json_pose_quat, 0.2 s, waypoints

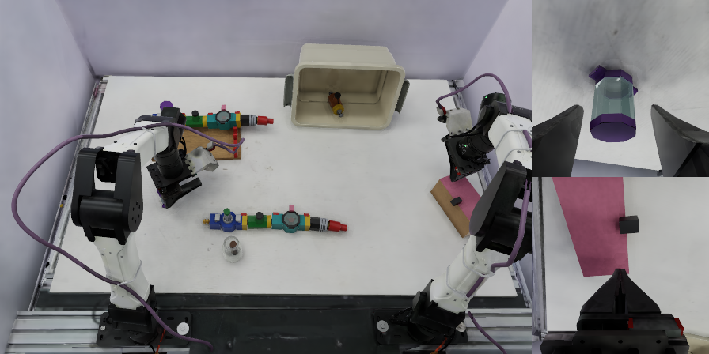R 341 -429 108, 26 7 -96, -28 96 -1, 0. L 329 296 37, 0 0 -100, -86 -51 0, 61. Camera -184 49 954, 52 -1 -85, -1 -100 1
{"right": {"position": [0.341, -0.429, 0.108], "rotation": [0.133, -0.139, 0.981, 0.015], "gripper": 0.000}, "left": {"position": [0.329, 0.296, 0.037], "rotation": [0.000, 0.868, -0.497, -0.001], "gripper": 0.061}}

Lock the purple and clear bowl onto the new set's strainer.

{"right": {"rotation": [0.132, -0.139, 0.981, 0.016], "gripper": 0.040}, "left": {"gripper": 0.020}}
